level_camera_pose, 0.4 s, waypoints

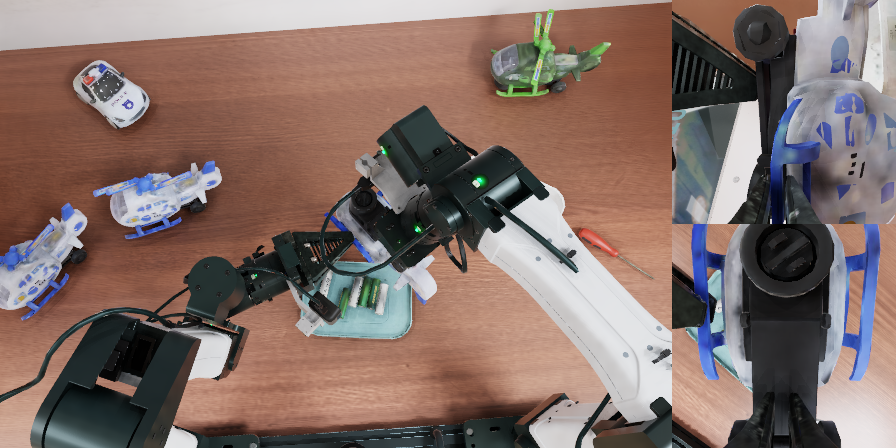R 81 692 223, -22 97 13, 76 9 64, 6. L 10 719 221, 91 -3 42, 3 100 2, 6. Camera 900, 0 95 32, 100 0 0
R520673306478597513576509564006 L502680305591497542503600502006

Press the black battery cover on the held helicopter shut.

R522673304478597512576510564006 L502680305591497542503600502000
